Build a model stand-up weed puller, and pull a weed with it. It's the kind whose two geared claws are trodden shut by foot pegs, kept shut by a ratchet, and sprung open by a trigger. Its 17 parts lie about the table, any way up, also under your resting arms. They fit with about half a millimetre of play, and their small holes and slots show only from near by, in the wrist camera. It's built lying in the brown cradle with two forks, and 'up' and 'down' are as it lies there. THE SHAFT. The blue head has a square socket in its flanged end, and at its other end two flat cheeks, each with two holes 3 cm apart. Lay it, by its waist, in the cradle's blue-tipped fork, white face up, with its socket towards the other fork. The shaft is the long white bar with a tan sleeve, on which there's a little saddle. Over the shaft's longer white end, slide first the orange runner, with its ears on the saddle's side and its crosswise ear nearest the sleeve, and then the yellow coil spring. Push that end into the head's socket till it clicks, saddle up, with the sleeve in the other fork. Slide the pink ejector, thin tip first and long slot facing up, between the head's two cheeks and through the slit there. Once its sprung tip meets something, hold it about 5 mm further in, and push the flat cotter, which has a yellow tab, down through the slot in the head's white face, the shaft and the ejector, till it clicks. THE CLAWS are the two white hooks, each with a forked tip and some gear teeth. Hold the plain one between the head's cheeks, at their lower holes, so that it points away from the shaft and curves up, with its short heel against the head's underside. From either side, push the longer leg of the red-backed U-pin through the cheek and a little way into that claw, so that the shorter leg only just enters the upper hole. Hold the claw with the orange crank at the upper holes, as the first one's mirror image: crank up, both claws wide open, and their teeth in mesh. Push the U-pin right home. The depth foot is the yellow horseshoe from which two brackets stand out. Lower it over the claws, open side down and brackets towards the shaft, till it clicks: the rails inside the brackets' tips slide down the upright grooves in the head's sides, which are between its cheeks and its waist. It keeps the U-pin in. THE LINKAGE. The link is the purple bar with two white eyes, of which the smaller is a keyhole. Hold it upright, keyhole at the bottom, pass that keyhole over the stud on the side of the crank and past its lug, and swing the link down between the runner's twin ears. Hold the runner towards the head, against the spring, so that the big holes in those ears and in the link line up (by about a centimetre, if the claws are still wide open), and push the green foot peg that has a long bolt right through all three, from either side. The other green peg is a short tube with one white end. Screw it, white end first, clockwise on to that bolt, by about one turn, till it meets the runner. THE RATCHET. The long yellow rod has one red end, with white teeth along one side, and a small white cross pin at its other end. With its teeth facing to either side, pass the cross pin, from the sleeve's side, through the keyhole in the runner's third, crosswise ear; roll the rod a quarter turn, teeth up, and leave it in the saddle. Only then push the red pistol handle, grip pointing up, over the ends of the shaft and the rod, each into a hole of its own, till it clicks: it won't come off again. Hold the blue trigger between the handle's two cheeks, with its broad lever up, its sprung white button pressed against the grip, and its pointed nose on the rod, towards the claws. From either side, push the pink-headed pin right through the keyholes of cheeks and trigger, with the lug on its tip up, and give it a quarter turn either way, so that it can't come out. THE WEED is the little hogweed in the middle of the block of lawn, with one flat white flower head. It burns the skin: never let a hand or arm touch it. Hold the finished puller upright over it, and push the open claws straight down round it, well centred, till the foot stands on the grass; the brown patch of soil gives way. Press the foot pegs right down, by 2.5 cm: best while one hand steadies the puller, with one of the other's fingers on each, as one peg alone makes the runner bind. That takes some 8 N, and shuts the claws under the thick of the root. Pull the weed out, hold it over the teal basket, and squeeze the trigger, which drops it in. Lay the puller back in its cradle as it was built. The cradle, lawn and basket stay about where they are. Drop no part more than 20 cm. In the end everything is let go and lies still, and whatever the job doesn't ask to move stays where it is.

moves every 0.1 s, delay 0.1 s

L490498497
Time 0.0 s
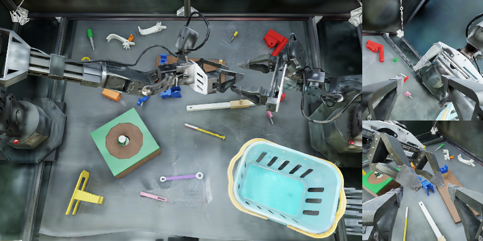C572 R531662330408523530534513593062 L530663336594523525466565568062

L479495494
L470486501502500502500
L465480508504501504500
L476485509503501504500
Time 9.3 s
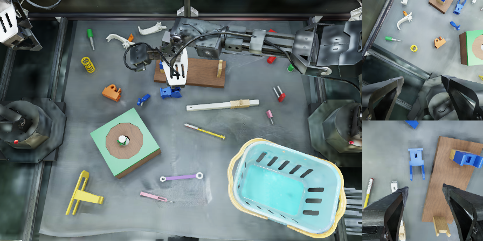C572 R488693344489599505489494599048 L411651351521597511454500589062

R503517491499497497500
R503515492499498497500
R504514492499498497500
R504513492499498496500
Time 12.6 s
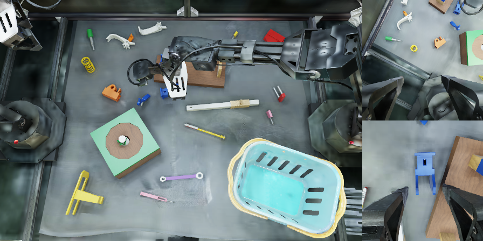C572 R489707342492600503487496599048 L411651351521597511454500589062

R499510500
R500509499
R500507499
R500504499
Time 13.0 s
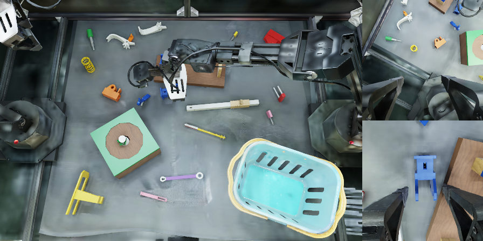C572 R489710342492600503487496599048 L411651351521597511454500589062

R501503500
hold
hold
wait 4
R499499500500500500460
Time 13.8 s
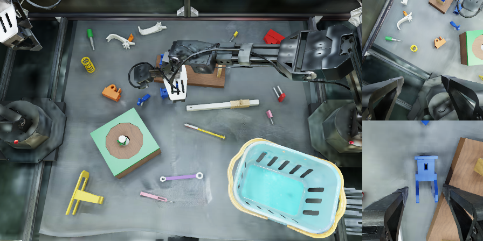C572 R489711342492600503487496599048 L411651351521597511454500589062

R500500501500500500460
R500499500500500500467
R500499500500500500473
R499499500500500500473
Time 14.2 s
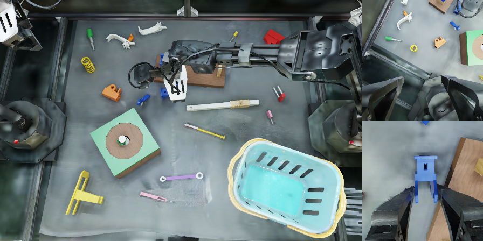C572 R489711342493600503486496599028 L411651351521597511454500589062

R499499500500500500473
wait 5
R500485500 L501502502500506504489
R499471500 L502504505501513508489
R499464494494504501490 L504504506501518511494
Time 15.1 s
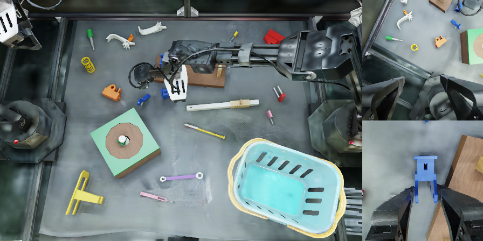C572 R490711341495600503486497599028 L411652352519598510457499590055

R498460488489509502490 L505502507502520512500
R498464485485512503490 L506502507502520512500
R499470486484513503490 L507501507502519511500
R501475487483514503490 L508501507502519511500
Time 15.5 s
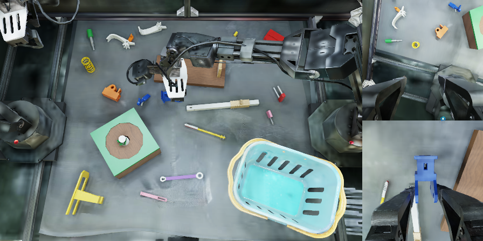C572 R490703335497599489495511599028 L413654353506599508480493598052

R500475487483515503490 L508501507503519511500
R501476486483515503490 L510500508503520511500
R504479485483514502490 L510500507503520512500
R504480484482514501490 L511499507503519512500
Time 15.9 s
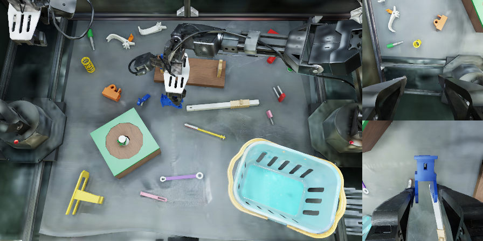C572 R490699330492595469510532594028 L416656355495599510505490599052

R504480484482514501490 L512498507503519511500
R504480484482514501490 L513498506503519511500
R504479484482514502490 L514498506504520511500
R503479484482514502490 L516497505504520511500
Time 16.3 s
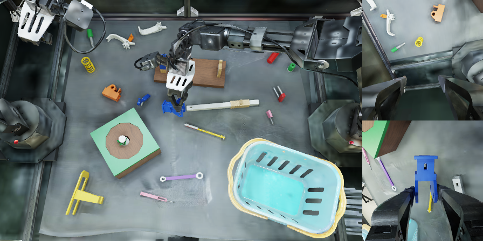C572 R492696324487586450525551582028 L420657357484597516530490595052

R503480485483515502490 L516497505504519511500
R503480485483515501490 L517496505504519511500
R503480485482515501490 L518497504504519511500
R503481484482514501490 L520496502505519511500
